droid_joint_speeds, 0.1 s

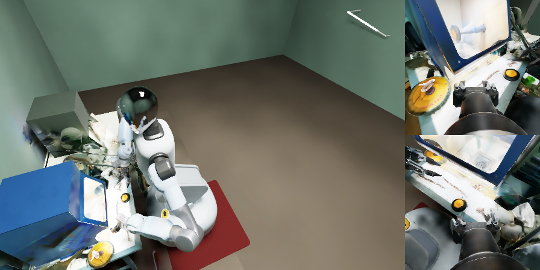R joints -3 20 -77 130 88 -29 41, 277 -168 65, 29 20 -94, 57 -82 0, 83. L joints 71 -40 2 -114 -32 24 2, 372 104 50, 55 -52 -65, -68 -74 1, 66. Camera 41 835 1366, -28 -68 -68, -93 38 0

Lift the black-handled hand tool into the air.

[0.04, -0.37, -0.10, 0.00, -0.39, -0.08, -0.45, 0.20, -0.17, -0.36, 0.28, 0.01, 0.20, 0.14, -0.07, 0.36]
